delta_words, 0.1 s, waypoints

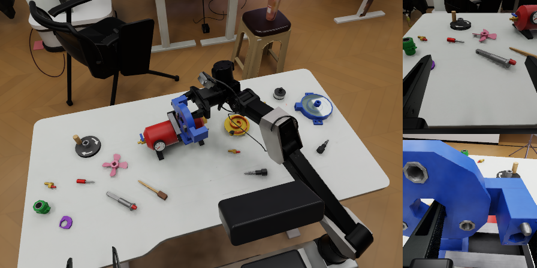R -69 633 527, -89 1 -46, -46 2 89, 67. L -259 682 113, -25 -3 97, 97 1 25, 94. Camera 805, 0 82 57, 100 0 0

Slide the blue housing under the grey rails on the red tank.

R left 1 down 1 away 14 tipnear 1 cw 3 tipright 1 close 41
